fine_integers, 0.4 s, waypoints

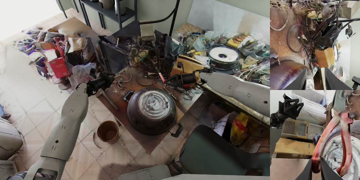R 569 -217 276, 26 91 -34, 29 -41 -87, 13. L 693 80 260, 57 -72 -40, 12 -41 90, 27. Base. Head -12 58. Camera 170 46 915, 52 -10 -85, -22 -98 -2
56895,-21660,27595,-19388,-1184,-4498,1287,69291,8040,25975,19625,5046,5313,2703,0,0,0,-2108,10113

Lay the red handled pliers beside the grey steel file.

56508,-14505,28854,-17234,629,-4240,0,67459,3143,26962,17207,4490,4509,2687,0,0,-2,-2108,10113
